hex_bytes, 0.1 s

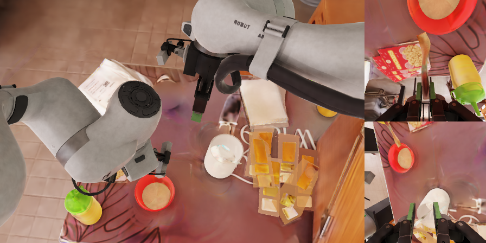R 37 636 389, -18 91 -37, 18 40 90, 28. L -175 717 289, -33 94 7, -15 2 -99, 10. Camera 849, 0 87 50, 100 0 0

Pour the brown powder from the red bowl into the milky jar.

8357E78728028207C9ACD77A7F480580182880FFFF
